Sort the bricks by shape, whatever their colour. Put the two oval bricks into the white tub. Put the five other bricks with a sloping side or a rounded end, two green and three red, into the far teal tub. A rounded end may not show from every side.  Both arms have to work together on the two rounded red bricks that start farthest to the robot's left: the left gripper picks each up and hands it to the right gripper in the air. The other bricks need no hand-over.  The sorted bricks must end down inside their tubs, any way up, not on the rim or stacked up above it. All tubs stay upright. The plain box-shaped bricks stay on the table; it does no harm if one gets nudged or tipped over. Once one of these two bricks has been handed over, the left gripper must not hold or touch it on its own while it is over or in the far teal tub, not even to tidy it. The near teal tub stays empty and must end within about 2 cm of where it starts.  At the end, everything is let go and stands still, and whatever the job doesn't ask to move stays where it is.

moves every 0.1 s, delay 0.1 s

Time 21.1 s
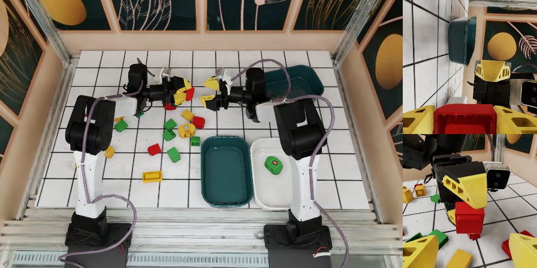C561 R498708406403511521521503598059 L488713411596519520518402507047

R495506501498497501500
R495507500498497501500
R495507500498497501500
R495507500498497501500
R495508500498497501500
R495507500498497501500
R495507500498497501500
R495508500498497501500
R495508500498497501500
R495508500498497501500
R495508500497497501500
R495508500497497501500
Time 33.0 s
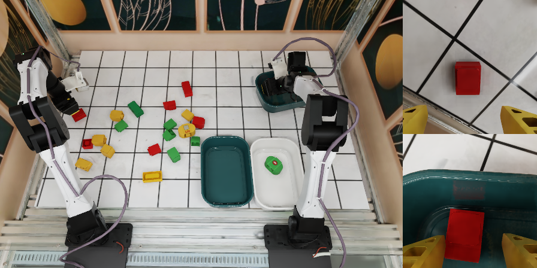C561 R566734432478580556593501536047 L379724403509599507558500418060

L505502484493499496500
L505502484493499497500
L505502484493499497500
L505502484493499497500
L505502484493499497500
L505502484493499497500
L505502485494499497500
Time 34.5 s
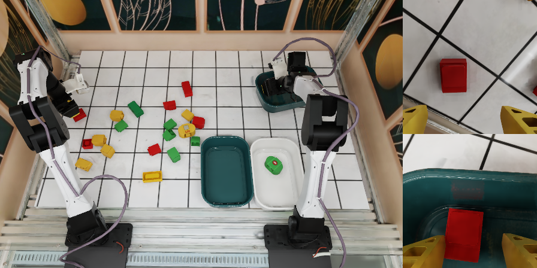C561 R566734432478580556593500536047 L380724399511599502558495419060

L500501497
L500501497
L500501497
L500501497
L500501498
L500501498
L500501499
L500501499
L500501499
L499501499
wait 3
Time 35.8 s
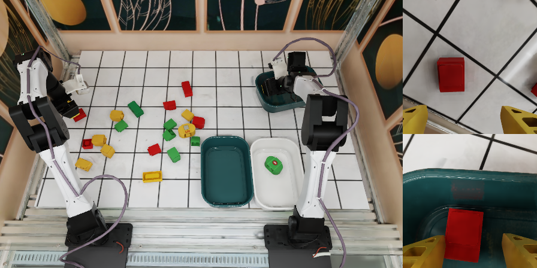C561 R566734432478580556593500536047 L380725398512599500558493419060

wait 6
R501479498502500500500
R502457496
R504438493504502500500
R505419491506503500500
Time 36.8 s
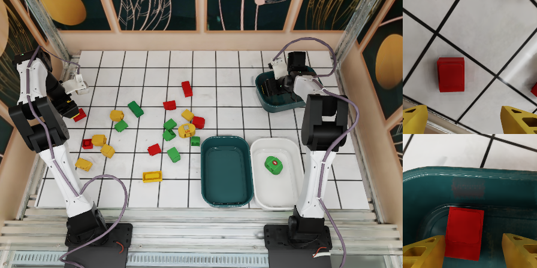C561 R566733432478581555593501536047 L380725399512599501558493419060

R504426493507502500500
R489444493507503500500
R474468489505503500500
R470484485503504500500
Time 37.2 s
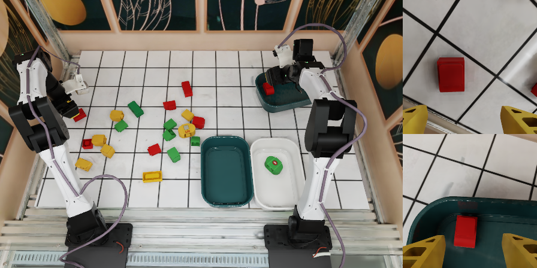C561 R566716432480577561594498533047 L380725399512599501558493419060

R459488483503502500505
R458482486506503501505
R462475490508504501500
R463473491509505502506
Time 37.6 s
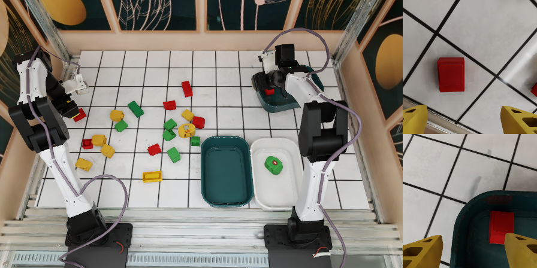C561 R553719426480579559594499533052 L380725399512599501558493419060

R462473491510506502506
R463476490509506502500
R462477489509506502505
R462477490509506503505
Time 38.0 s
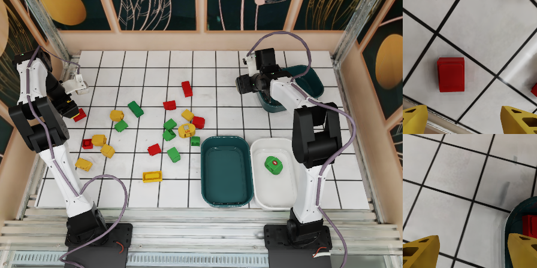C561 R539717423481576562595498531058 L380725399512599501558493419060

R464478490508506503500
R463480492508506503506
R463482493508506502506
R464485494507506502500
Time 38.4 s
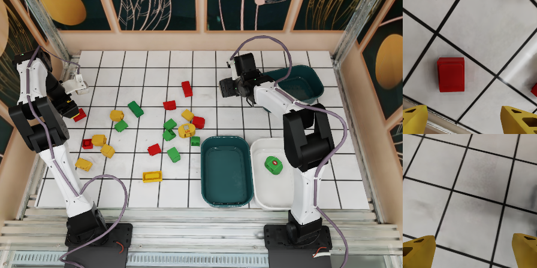C561 R525717420482574564596498529065 L380725399512599501558493419060

R463489494507506502505
R462492495506506502505
R463495498506506502500
R462498496505506501500
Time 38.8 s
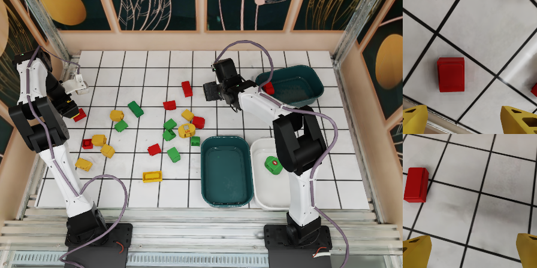C561 R511716416483572567596498527071 L380725399512599501558493419060

R463499493504507500500
R465499492503507499500
R464498491503506499500
R466501489502506498500
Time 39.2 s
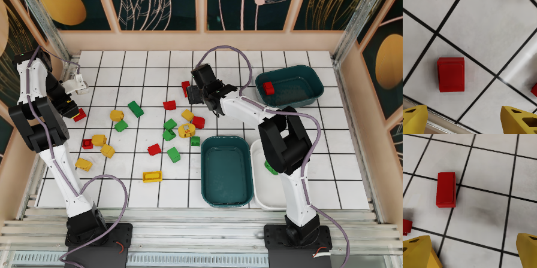C561 R497716414483570570597498525071 L380725399512599501558493419060

R469504488501507498500
R469506487501507497500
R469507488501507497500
R471506490502506497500
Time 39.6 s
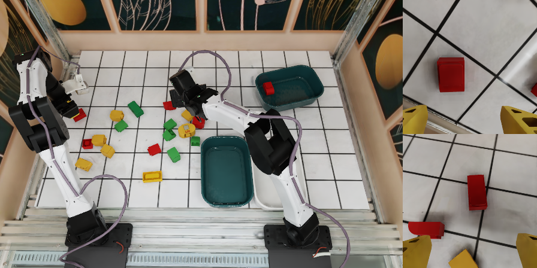C561 R483717411485568572597498522071 L380725399512599501558493419060

R483505492501505497500
R489507494500505497500
R492508497500504498500
R490509499500503498500
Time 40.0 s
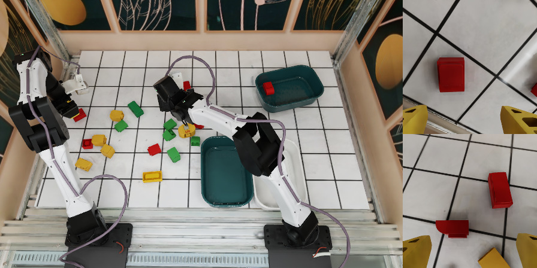C561 R474718409486567573598498521071 L380725399512599501558493419060

R490510496500502498500
R491509495
R493507495
R494505496
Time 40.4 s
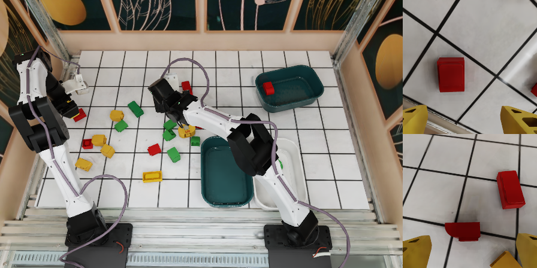C561 R470721408486567573598499520071 L380725399512599501558493419060

R495505497
R497505497
R499505497500501497500
R502504497500501497500
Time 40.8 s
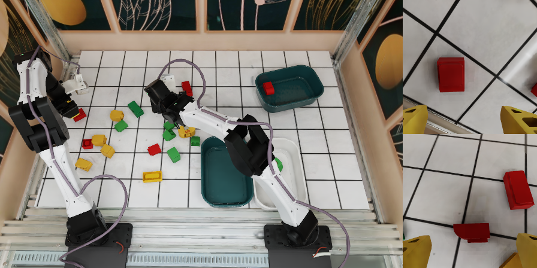C561 R467721408485566574598500520071 L380725399512599501558493419060

R501503497500501498500
R500502498500500499500
R500502498
R500502498
R500502497
R500502498
R500502498
R500502498
R500502498
R500502498
R500502498
R500502498
R500502498
R500502498
R501502499
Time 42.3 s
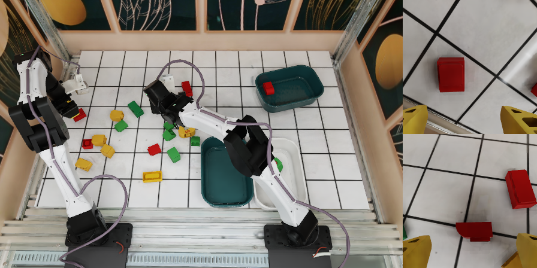C561 R466721408485566573598500520071 L380725399512599501558493419060

R502502500
R503502501
R503502501
R501513510500499500500 L497506509505500503500
R499525520501497502500 L492511519510500505500
R498526522501497502500 L492512520511500506500
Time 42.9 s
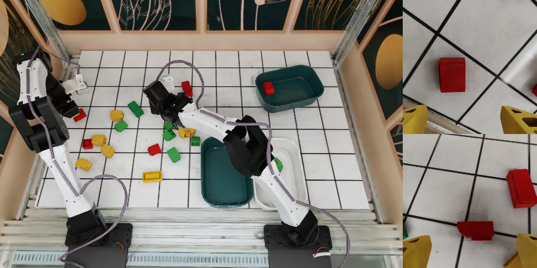C561 R466723408485566574598500521071 L380726399512599501558494419060

R496529521500496502500 L494512519511500506500
R497523522501496503500 L497510517511500506500
R494511520502496504500 L498505515510500506500
R493503518502497505500 L498502514509500505500
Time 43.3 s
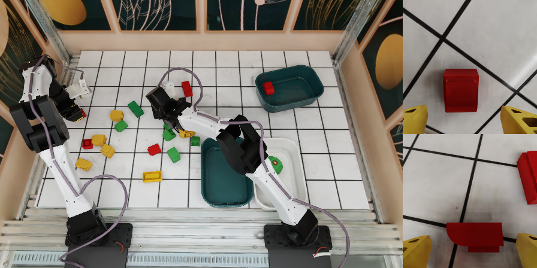C561 R466735411486568572598498522071 L379735401511599505559497419060

R492497516503497505500 L497497514508501505500
R493496515503497505500 L499498512507501504500
R495498515502498504500 L501501508505501504500
R496499514501498504500 L502503506504501503500
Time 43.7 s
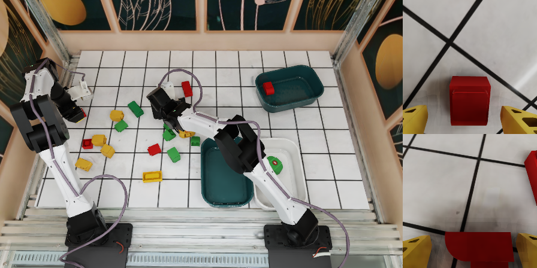C561 R465738413484567573597499523071 L378738403509599508559501419060

R497498513501498504500 L502501506504501503500
R499496511501498503500 L501497507504501503500
R498494511501498503500 L501496506503501503500
R498495507 L501495503502501502500
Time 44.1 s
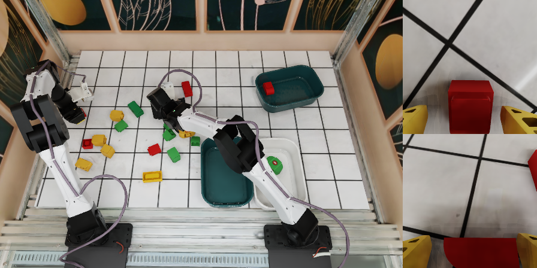C561 R465739414484567573597499522071 L378739403509599509559501419060

R499496505501499501500 L501494500501500502500
R500498502500500500500 L500493497500500502500
R500498501 L500493495
R501498501 L500493496
R502498503 L501493496
R503498504 L502493496
R503498504 L502493496
R503498504 L502493496
R503498504 L502493497
R502498503 L501493497
R501498502 L501493496
R500498501 L501493497
L502493497
L501493497
L501493496
L501493497
L502493497
L501493497
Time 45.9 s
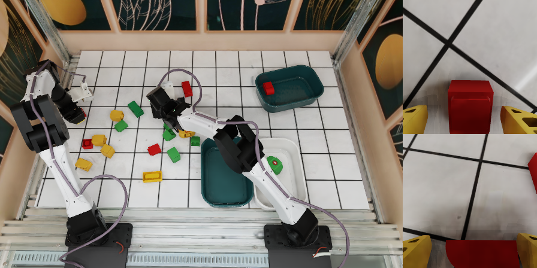C561 R464738414484567573597499522071 L378739403509599508559501419060

L501493497
R501500500500500500460 L501493497499500501460
R500500500500500500460 L501493497499500501460
R500500500500500500460 L501493497500500502460
R500500500500500500460 L501493498500500502469
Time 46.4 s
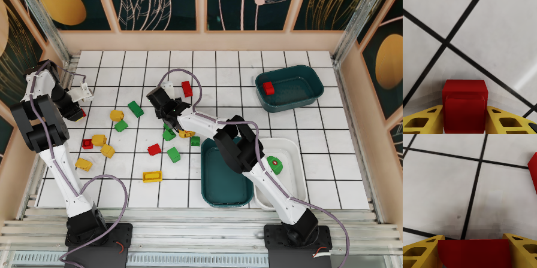C561 R464738414484567573597499522047 L379739402510599508559500419031

R500500500500500500460 L500493499501500502469
R500500500500500500460 L500493499501500502469
L500493499
L500493499
L501493499
L500494499
L500493499
L499493499
L500493499
L500493499
L500493499
L499493499
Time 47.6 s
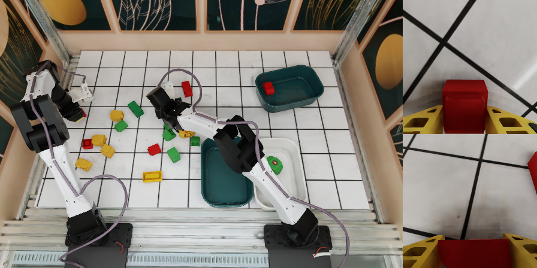C561 R465738414484567573597499522047 L379739402510599507559500419031

L499493500
L498493501
L498493501
L498493501
R506481503501500501490 L504481506503501502490
R512463505501500503490 L510468510504501502490
R521453509501499507490 L520461509504498499490
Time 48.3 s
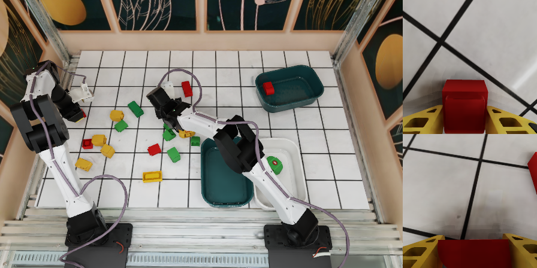C561 R465738414484567573597499522047 L379739401510599507559499420031

R530443511501499512490 L530456509503496496490
R528441511502498514490 L532460506502495495490
R526443512503497516490 L535467503501493493490
R524451509503496516490 L538473499499492491490
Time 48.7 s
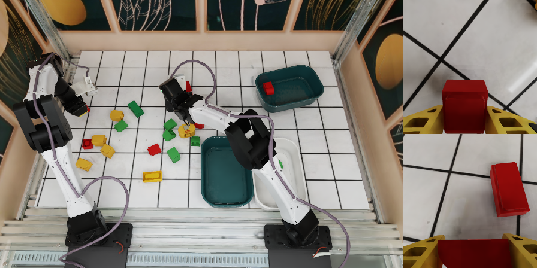C561 R476730417483568571598504519047 L386731403511599507562499422031

R526460505502495514490 L539475498499491491490
R529462506502495514490 L542477497498491490490
R531460507502496514490 L543479496498491490490
R530458508503496514490 L543482494497491489490
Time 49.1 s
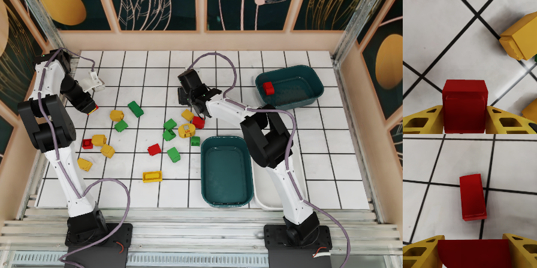C561 R488726419478569569598512518047 L396727402517598506568493427031

R530458508503495515490 L544484494497491489490
R530460507504495515490 L544483496497491490490
R529463506503494514490 L543482497498491490490
R530465505503494513490 L544481499499491490490
